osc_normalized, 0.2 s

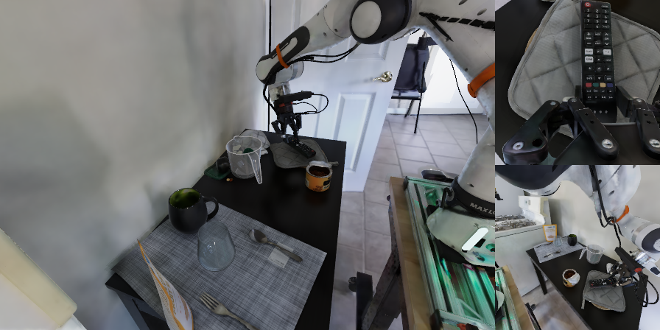R 506 -326 58, -37 31 -87, 64 77 0, 42. Camera 315 571 530, 34 -76 -55, -92 -38 -4

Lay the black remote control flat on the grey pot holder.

[0.004, -0.009, -0.022, 0.001, -0.001, -0.004, 0.94]
